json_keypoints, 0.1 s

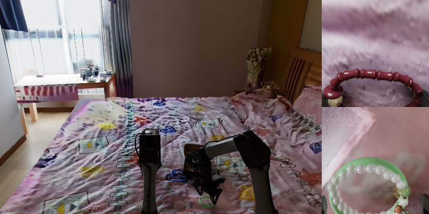R 255 -51 60, -2 -12 -99, -83 -55 9, 85. L 492 225 48, 5 9 -99, 28 -96 -7, 73. Camera -704 233 897, 93 -6 -36, -6 -100 0
{"right": {"points": [257.9, -35.6, 179.2, 298.7, -21.7, 55.5, 211.5, -79.4, 64.8]}, "left": {"points": [486.0, 214.2, 167.4, 505.0, 180.8, 44.7, 478.8, 269.3, 51.4]}}

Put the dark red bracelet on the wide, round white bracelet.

{"right": {"points": [262.8, -32.8, 209.8, 307.8, -16.4, 87.8, 219.6, -74.3, 93.2]}, "left": {"points": [487.4, 211.2, 199.3, 510.4, 179.0, 77.8, 485.8, 263.2, 82.6]}}
